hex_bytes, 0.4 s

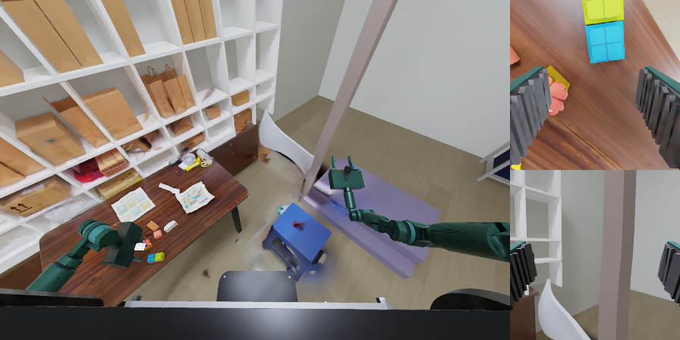R 457 647 613, 1 -33 94, 100 -1 -1, 80. L -518 803 189, 0 100 0, 5 0 -100, 53. Base. Camera 891, -1 77 64, 100 1 0

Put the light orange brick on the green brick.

8008008008008008000007D47C27B48167FE84C58C800800800
